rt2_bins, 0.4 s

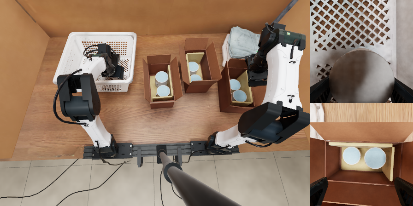R 288 -404 230, 6 -34 -94, -99 6 -9, 90. L 425 248 46, 30 -5 -95, -16 -99 0, 72. Camera -27 33 790, 34 -1 -94, -3 -100 0

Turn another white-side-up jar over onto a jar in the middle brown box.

0 152 136 139 133 100 136 0 126 127 168 128 128 128 167
